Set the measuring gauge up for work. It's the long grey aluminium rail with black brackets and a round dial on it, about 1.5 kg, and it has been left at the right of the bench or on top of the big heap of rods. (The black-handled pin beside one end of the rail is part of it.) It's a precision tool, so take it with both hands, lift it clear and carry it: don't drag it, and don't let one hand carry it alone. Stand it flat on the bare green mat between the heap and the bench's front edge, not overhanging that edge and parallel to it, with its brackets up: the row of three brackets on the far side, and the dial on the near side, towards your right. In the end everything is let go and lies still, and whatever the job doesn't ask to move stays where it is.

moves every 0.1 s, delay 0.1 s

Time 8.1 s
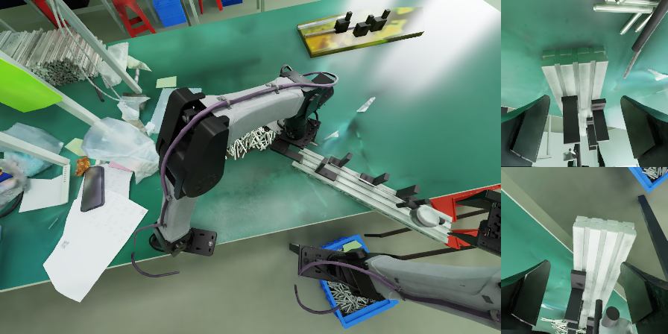C567 R632627256517598507451515414087 L537628313516599503552489585087

R495508493497503504500 L499509494497499503500
R495508492497503504500 L498509494497500503500
R495508492497503504500 L498509494497500503500
R495507493497502503500 L498508495497500503500
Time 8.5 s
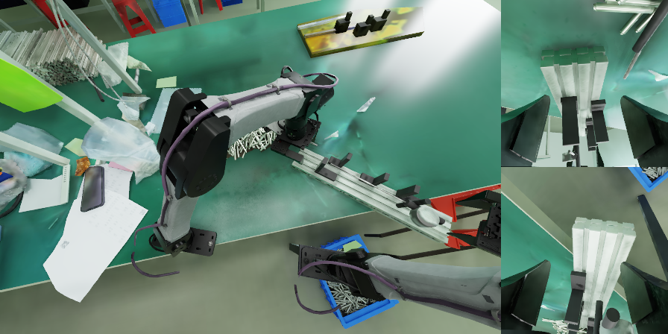C567 R632628256517598506450514414087 L537629312516599502552490585087

R495505496498501503500 L498505496498500502500
R496502498 L498501497
R498500499 L498498498
L498498498
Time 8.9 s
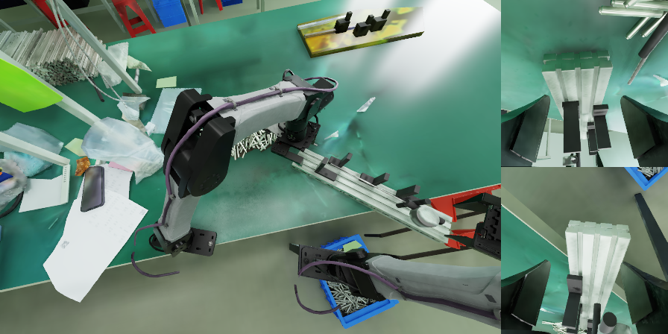C567 R631629255515599504449512415087 L537630312515599501552491585087

L498498498
L499498499
L499498499
L500498500
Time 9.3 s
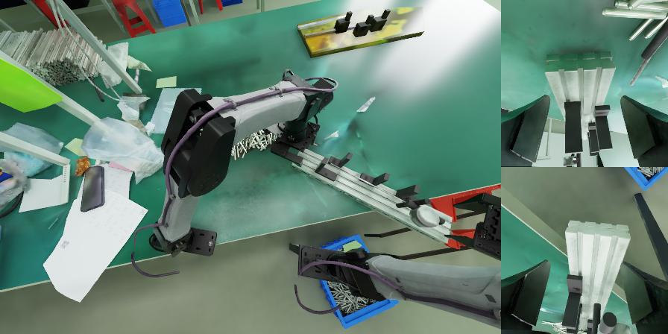C567 R631629255515599504449512415087 L537631311514599500552493585087

L500498500
L500498500
L501498500
L501498500
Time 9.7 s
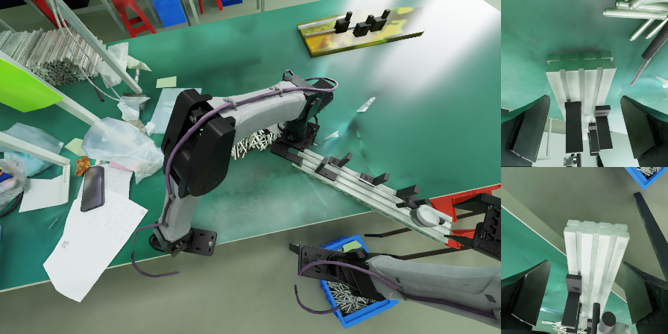C567 R631629255515599504449511415087 L536631311514599500552493585087

L501498500
L500498500
L500498500
R500502499 L501499500
R500504498500500501500 L502501500500500501500
R499507496500501502500 L502502499
R498509496 L502503499499501502500
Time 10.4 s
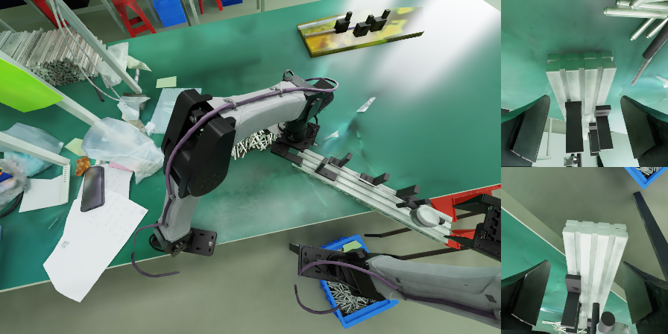C567 R631629254514599504448511415087 L537630311514599500552493585087

R498509496500500503500 L502505500
R497507498 L501506501
R497506499 L500509500499500503500
R498503501 L499510500499500503500
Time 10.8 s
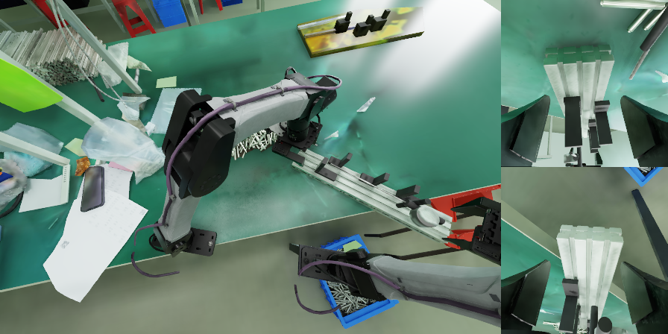C567 R631631253512599503447509416087 L538629311514599500553492585087

R498502501 L499510500
R498502501 L499509501
R498502501 L499509502
R498502501 L499508502
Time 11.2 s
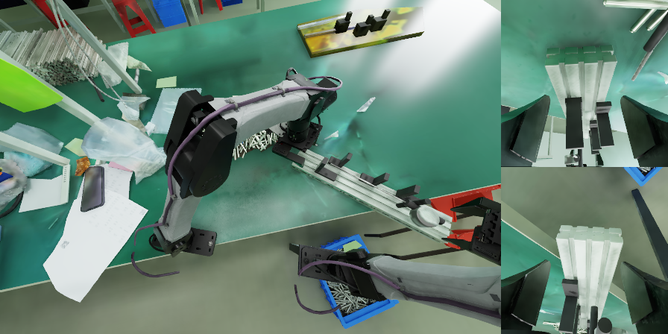C567 R631631253512599503447509416087 L538630310513599500553493584087

R498502501 L499505501
R498502501
R498502501
R499502501
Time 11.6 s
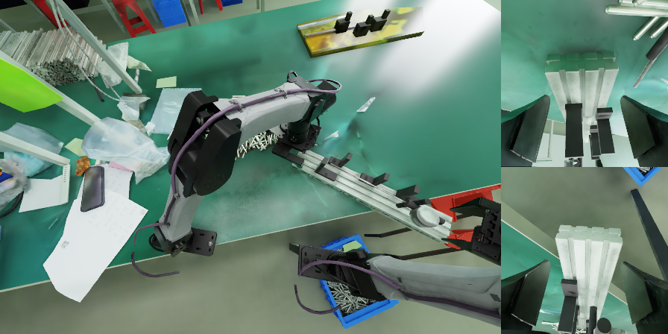C567 R630631252511599503447509415087 L537632311511599500553494585087

hold
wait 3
R501502502 L500501500499500500500
R502504504500499501500 L500504500
R501508503 L499508500498500502500
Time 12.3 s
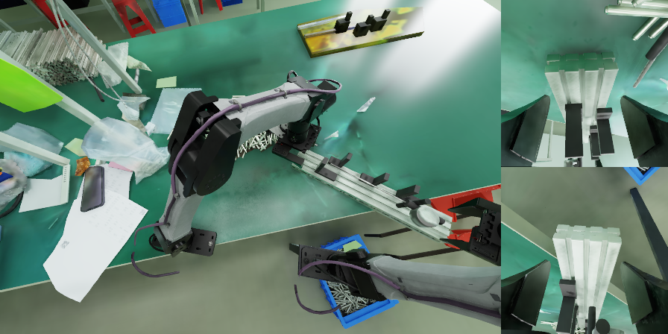C567 R630632252510599503447508415087 L537632311511599500553494585087

R501509503500499502500 L498512499498500502500
R502509503500499502500 L498516498497500503500
R502510503499499503500 L498517498497500503500
R502510503499499503500 L498518498497500503500
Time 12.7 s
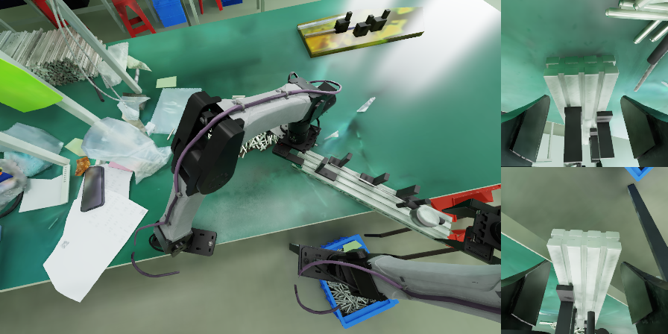C567 R629637252505600502447504415087 L537634311510600498553496585087

R503507502499500502500 L498516499498500503500
R504504501499500501500 L499513499
R504502501498500501500 L499510499
R504503501 L500510499499500501500
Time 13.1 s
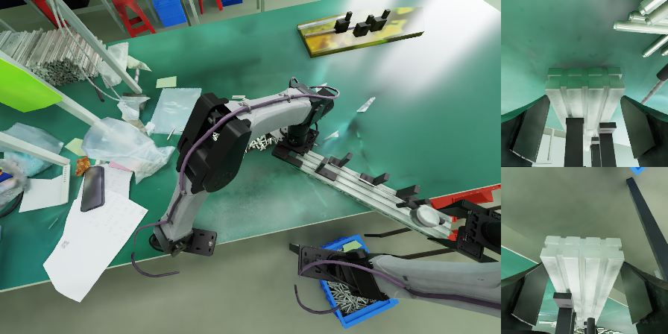C567 R628640253501600503447503415087 L537638310507600497553499585087

R504504500498499502500 L500513500
R505502499 L500514500498500502500
R505500499 L500511500
R505496500 L501507500
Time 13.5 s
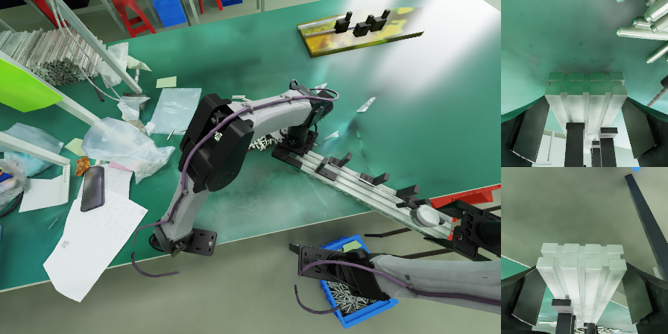C567 R627643253498600502447501415087 L537640310506600495553501585087

R506494500 L500504499
R506494500 L500503500
R506494500 L500503500
R504495499 L500503500
